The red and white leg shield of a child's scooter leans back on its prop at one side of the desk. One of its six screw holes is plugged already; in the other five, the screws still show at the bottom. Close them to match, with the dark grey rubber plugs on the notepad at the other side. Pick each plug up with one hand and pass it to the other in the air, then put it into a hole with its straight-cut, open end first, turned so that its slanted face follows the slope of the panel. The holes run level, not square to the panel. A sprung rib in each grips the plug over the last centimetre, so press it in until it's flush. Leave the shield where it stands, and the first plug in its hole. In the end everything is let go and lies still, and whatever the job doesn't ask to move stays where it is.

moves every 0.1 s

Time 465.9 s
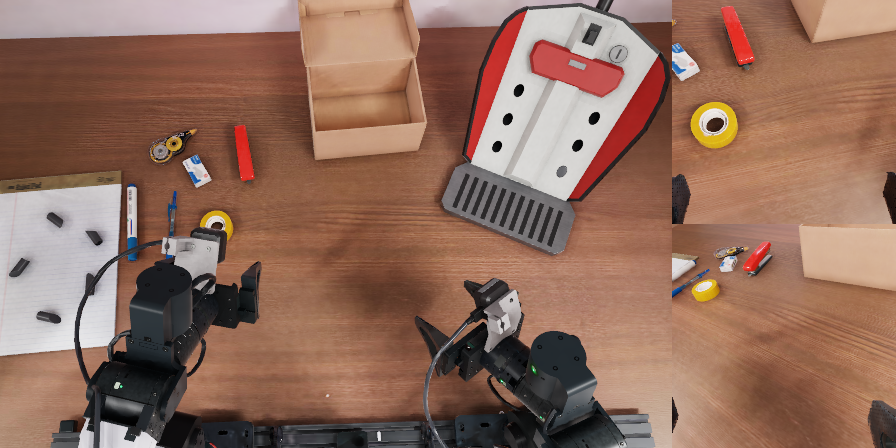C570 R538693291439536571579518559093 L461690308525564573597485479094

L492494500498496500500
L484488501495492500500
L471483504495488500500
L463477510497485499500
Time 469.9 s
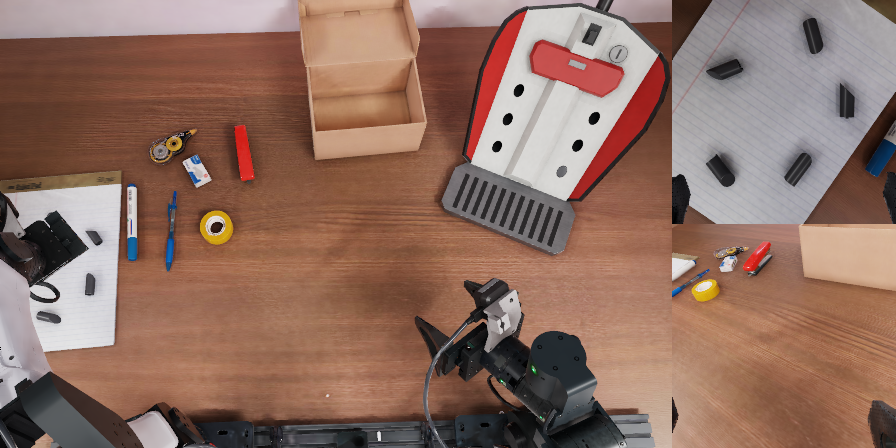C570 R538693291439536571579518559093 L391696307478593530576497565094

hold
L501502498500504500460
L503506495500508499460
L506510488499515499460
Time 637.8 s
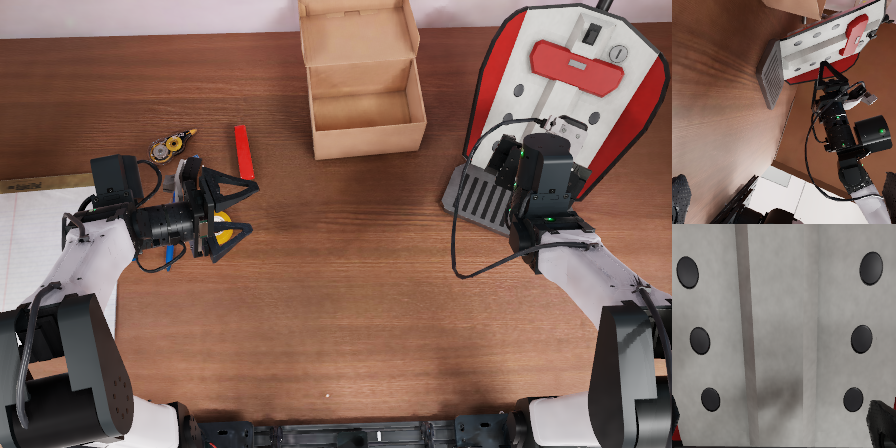C570 R581699354532554578591504460092 L473692325592526528517407532093

hold
hold
hold
hold
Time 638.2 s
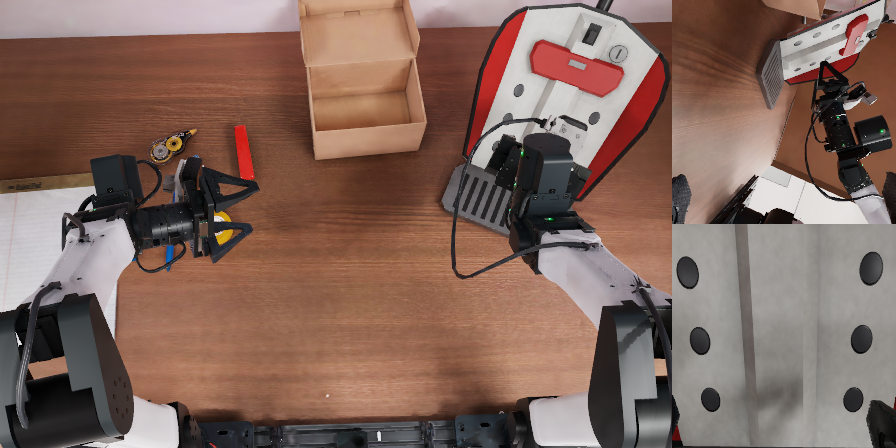C570 R581699354532554578591504460092 L473692325592526528517407532093

done
